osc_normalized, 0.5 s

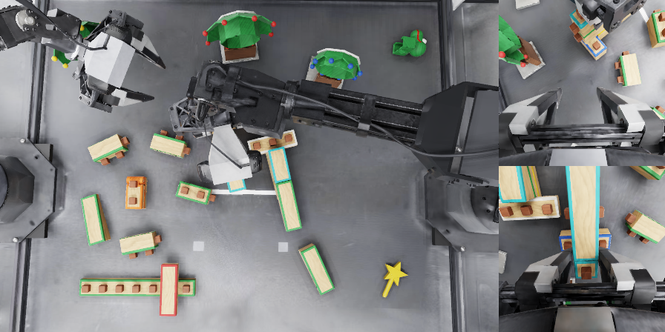R 128 37 84, 0 1 -100, -25 97 1, 31. L 194 156 114, -6 -58 -81, -91 36 -19, 51. Camera -7 -11 712, 9 -1 -100, 2 -100 1

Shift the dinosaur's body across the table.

[-0.005, -0.018, -0.084, -0.032, 0.021, 0.004, 1.00, 0.000, 0.000, 0.000, 0.000, 0.000, 0.000, -0.83]
